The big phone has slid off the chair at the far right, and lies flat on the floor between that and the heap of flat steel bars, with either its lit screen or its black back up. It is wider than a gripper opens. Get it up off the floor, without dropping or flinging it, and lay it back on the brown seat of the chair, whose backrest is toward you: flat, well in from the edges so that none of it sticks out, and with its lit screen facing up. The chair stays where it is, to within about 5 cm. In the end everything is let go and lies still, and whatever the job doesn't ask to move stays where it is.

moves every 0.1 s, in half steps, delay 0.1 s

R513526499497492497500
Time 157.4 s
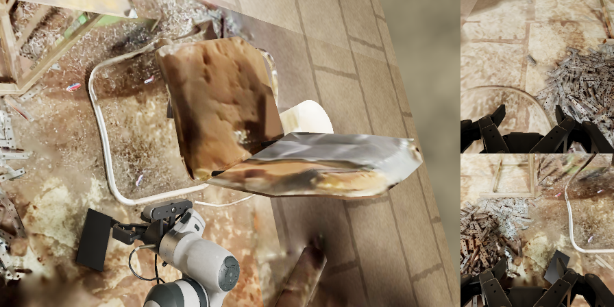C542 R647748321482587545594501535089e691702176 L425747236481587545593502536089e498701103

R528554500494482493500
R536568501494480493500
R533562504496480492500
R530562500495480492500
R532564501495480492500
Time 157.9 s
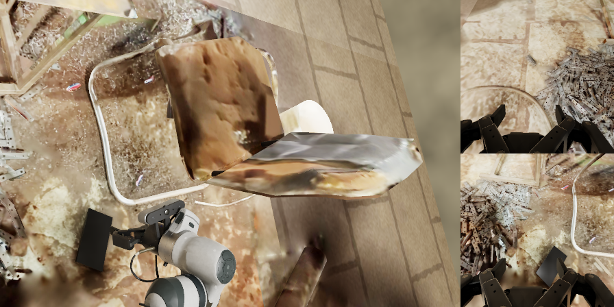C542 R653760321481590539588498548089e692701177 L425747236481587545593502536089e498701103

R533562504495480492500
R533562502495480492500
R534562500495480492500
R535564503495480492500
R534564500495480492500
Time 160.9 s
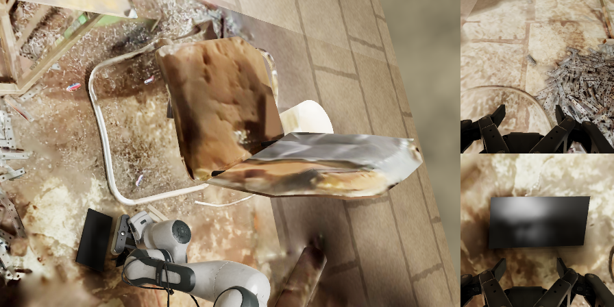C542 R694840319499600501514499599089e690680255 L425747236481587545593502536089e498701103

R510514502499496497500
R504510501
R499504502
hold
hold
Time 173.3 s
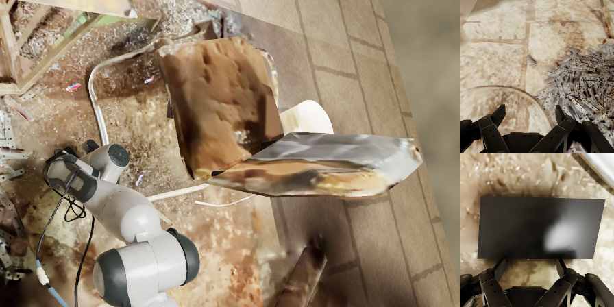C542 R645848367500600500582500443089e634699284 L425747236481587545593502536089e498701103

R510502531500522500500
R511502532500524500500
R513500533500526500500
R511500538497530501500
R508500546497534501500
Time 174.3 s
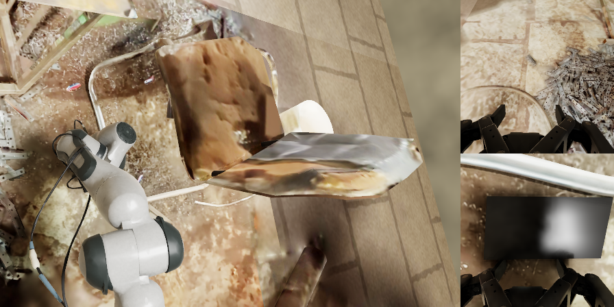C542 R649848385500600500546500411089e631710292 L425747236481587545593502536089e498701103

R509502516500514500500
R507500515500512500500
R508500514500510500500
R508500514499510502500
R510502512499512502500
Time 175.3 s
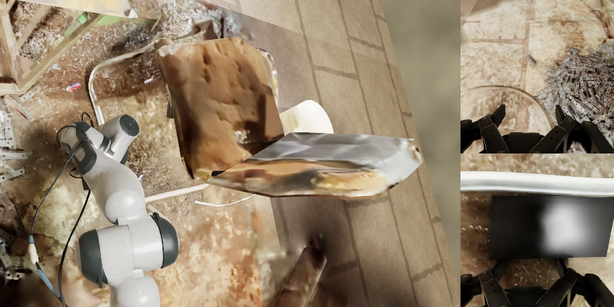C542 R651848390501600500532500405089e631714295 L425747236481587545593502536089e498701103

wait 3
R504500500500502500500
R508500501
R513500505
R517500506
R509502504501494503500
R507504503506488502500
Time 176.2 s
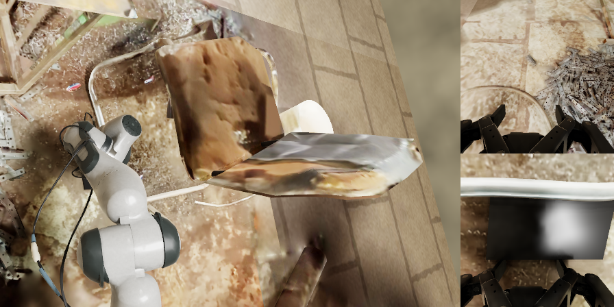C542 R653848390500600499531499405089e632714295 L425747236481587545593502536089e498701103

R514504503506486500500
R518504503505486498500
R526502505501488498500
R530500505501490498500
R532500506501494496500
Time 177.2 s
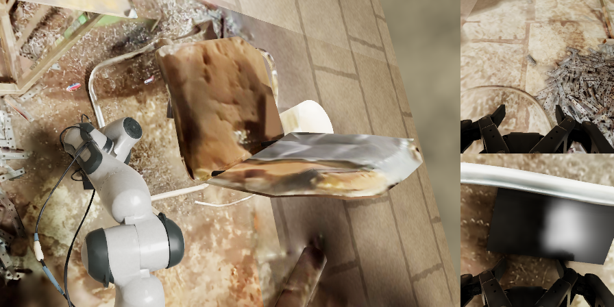C542 R652848390498600500542501409089e634712295 L425747236481587545593502536089e498701103

R520502503
R520502503
R520500503
R520502503
R518502503
R518500503
R520498503501500498500
R520496503
R520492503497500501500
R520488503496498505500
R520484503495498507500
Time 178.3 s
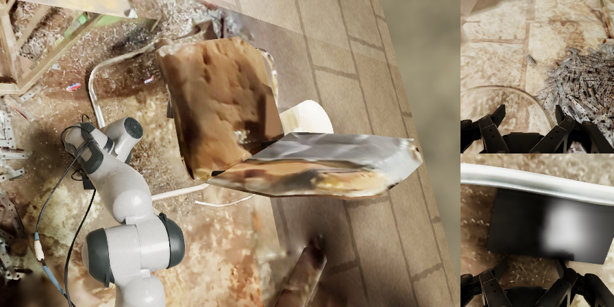C542 R652848390496600500542501409089e634712295 L425747236481587545593502536089e498701103

R520484503497498507500
R520486503495498502500
R518488503491498501500
R518490503485498499500
R518496503482496496500
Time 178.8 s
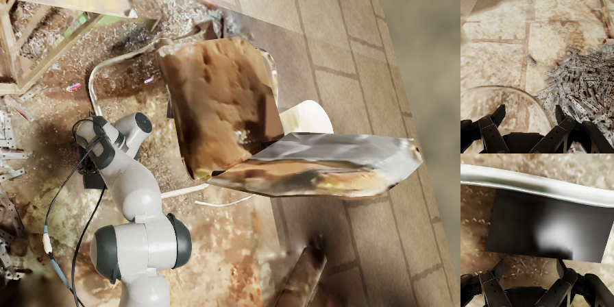C542 R652844389490599492542497409089e638712297 L425747236481587545593502536089e498701103

R518502503480496490500
R520504503480496486500
R523504507488506487500
R527502512498516489500
R527502514506516489500
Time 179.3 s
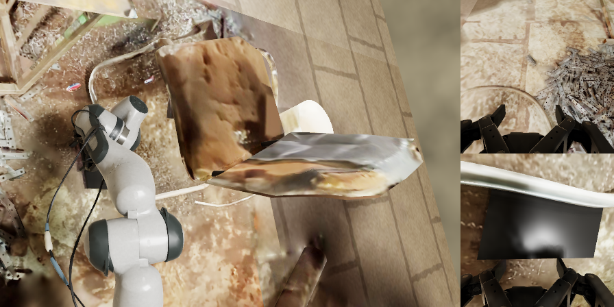C542 R653844388496597477539481410089e638718301 L425747236481587545593502536089e498701103

R527504512507514488500
R521504512506516485500
R515502510506522485500
R520494510494516481500
R522488508481508478500
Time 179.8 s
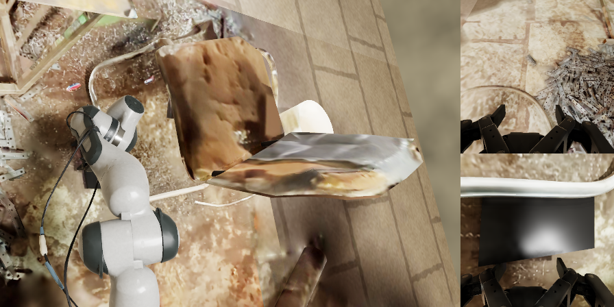C542 R652844389501598479523479405089e635720300 L425747236481587545593502536089e498701103

R525484507470502476500
R524484509469498480500
R533490510482484485500
R538494512491470490500
R540498513500464494500
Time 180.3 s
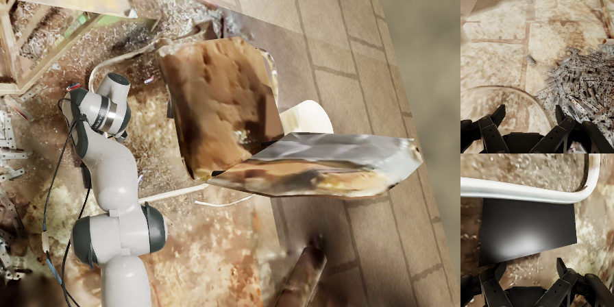C542 R654841388516590459524456413089e636732306 L425747236481587545593502536089e498701103

R537496514500462496500
R535496515500462496500
R535494515497462497500
R532494516497462497500
R534494517495462496500
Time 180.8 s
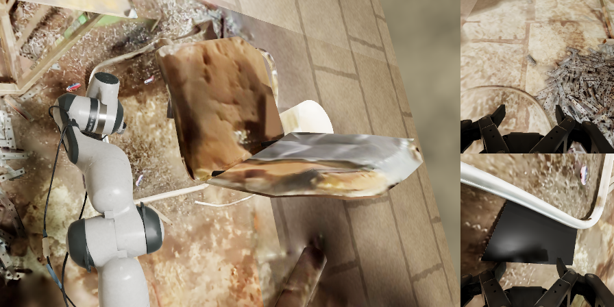C542 R658841390531588464552453429089e633732304 L425747236481587545593502536089e498701103

R532494518497460497500
R529496519497460497500
R529496519498462499500
R529496519499462497500
R528496521500462496500
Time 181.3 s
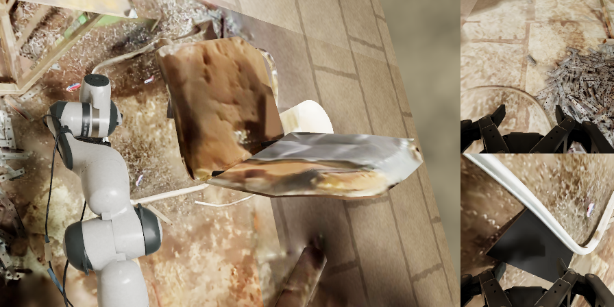C542 R662840393542586472573450454089e631730303 L425747236481587545593502536089e498701103

R530494524500460494500
R530494524502460494500
R530492524502460494500
R530490524503460493500
R528490523504462491500
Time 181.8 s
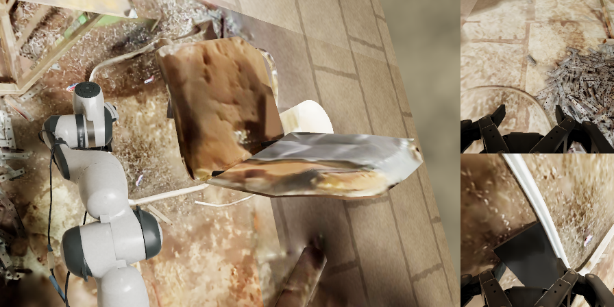C542 R664840396551585487583448481089e628725299 L425747236481587545593502536089e498701103

R525490524503462493500
R524488522503462493500
R520490514502478494500
R516488515503478497500
R513488518501468496500
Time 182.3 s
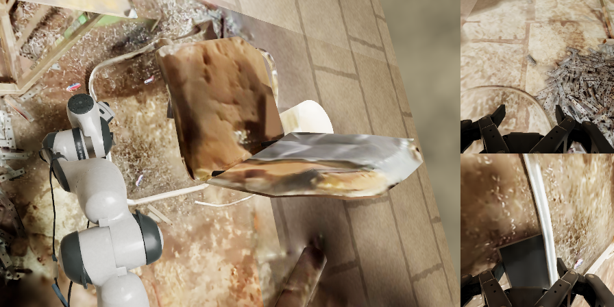C542 R666838401556583505582444509089e625720295 L425747236481587545593502536089e498701103

R509488516503468499500
R509488510501474498500
R506492507500488500500
R507496503
R506500502
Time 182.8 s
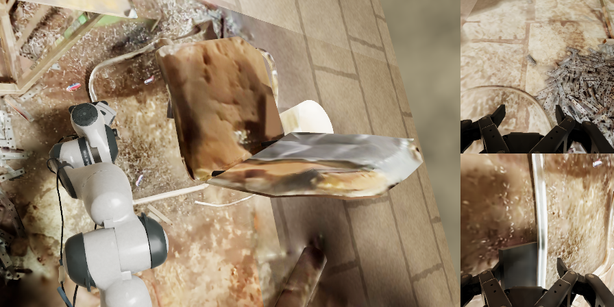C542 R668836404555582517578442525089e626717294 L425747236481587545593502536089e498701103

R509500504
R500500500
R500500500
hold
hold
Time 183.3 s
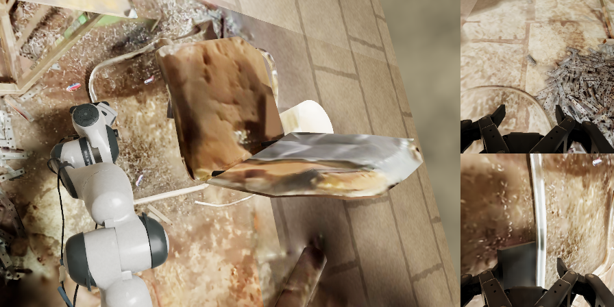C542 R669836404555582517578443524089e626717294 L425747236481587545593502536089e498701103

hold
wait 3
R500498496500500500460
R499496491500500500460
R501492481500500500460
R500490477500500500460
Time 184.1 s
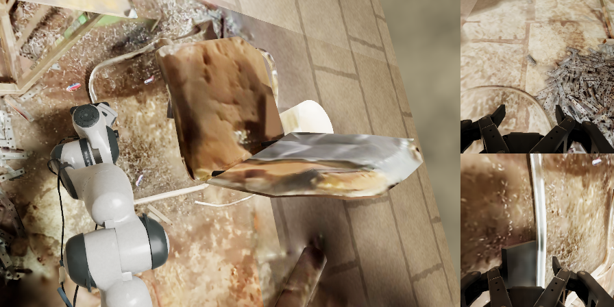C542 R669835403555582517578443524071e626716293 L425747236481587545593502536089e498701103

R500488472500500500460
R498488471501500498460
R498490476501500498460
R499494480500500500464
R499496491500500500474
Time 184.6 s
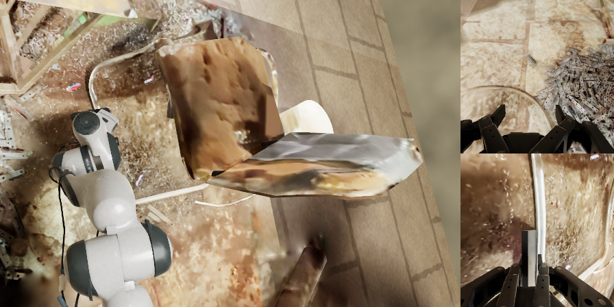C542 R669833397555582517578443524021e625711289 L425747236481587545593502536089e498701103

R497494497500500500484
R492478499501500498490
R486462497500500500490
R475444493511512498490
R469438491524524494490
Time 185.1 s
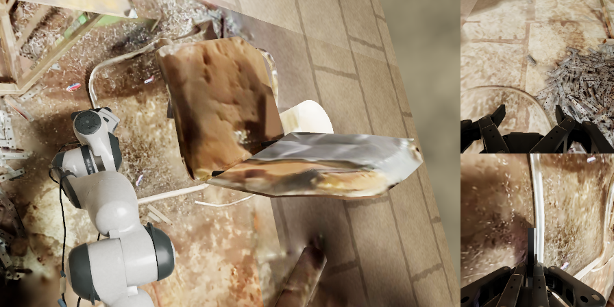C542 R667827396555582518579443522010e624708286 L425747236481587545593502536089e498701103

R462438488529526492490
R460442487528526493490
R471438493530526494490
R471438493530526494490
R465438491532524495490
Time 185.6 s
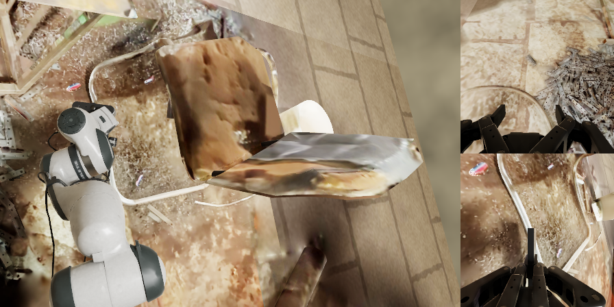C542 R658811394563574524578439487010e615705274 L425747236481587545593502536089e498701103

R465438491531522497490
R471436493533522497490
R475434493533522497490
R477434493532522499490
R479434494532522501490
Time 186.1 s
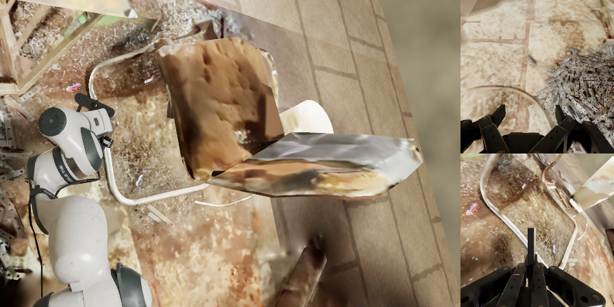C542 R650795392569565531571447454010e608705262 L425747236481587545593502536089e498701103

R486430497533522502490
R488430498534520500490
R489430496533520502490
R493430495535520504490
R496428499534518506490
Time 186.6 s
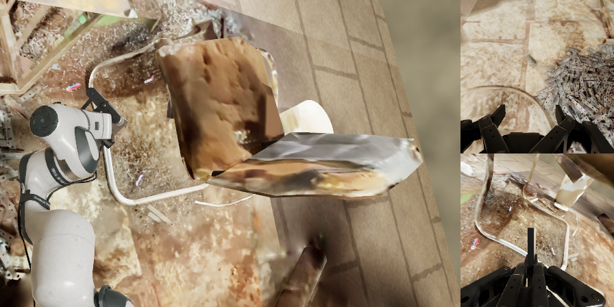C542 R646779392573558536562465429010e603706253 L425747236481587545593502536089e498701103

R498430499534518506490
R497430497534520506490
R496428499534520506490
R494428500533518508490
R496430499533518508490
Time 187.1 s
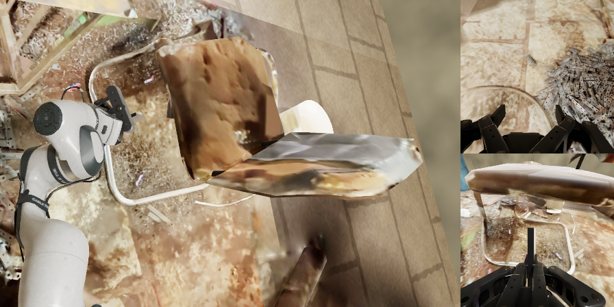C542 R646760391576551540549495413010e599708246 L425747236481587545593502536089e498701103

R496430499533518510490
R496430499533518510490
R496428500532518512490
R496428499532518512490
R494430500531518514490
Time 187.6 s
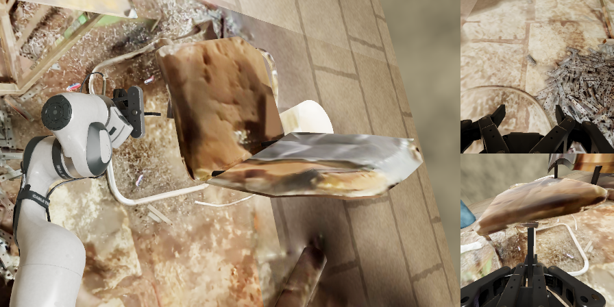C542 R645740391577547542531531410010e597711243 L425747236481587545593502536089e498701103

R494430498531518514490
R500430500531518514490
R503430503530518516490
R508432507530518516490
R510430508530518516490
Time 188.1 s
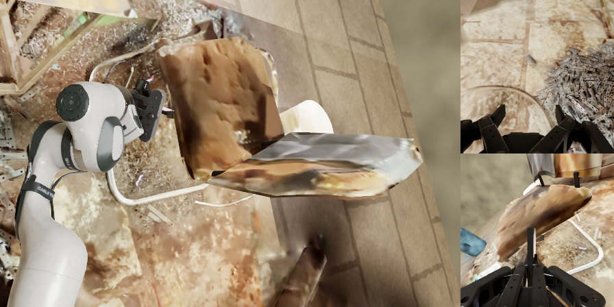C542 R646722391577546543510559420010e596712244 L425747236481587545593502536089e498701103

R516434508530518516490
R518436509530518516490
R529440515530520516490
R534444517530520516490
R520470514517510506490
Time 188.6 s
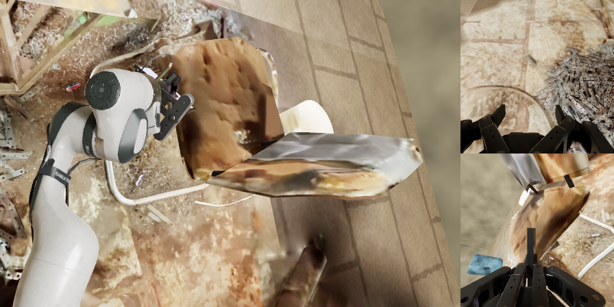C542 R651707393577546544489578438010e598712249 L425747236481587545593502536089e498701103

R502490505
R488504498
R494502498
hold
hold
